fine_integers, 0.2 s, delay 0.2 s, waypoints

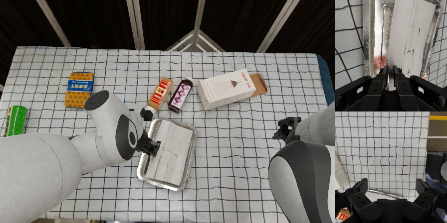R 334 -298 309, 0 -1 -100, -100 -1 0, 85. L 383 37 74, -20 -35 -91, -13 -91 38, 10. Camera 225 -17 872, 36 0 -93, 2 -100 1
33432,-29793,30923,22239,-22040,129,8490,38279,3687,7367,27412,-2351,-2362,995

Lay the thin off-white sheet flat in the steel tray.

33500,-29793,30894,22241,-22040,128,8489,39059,4703,5767,27490,-2417,-2100,40
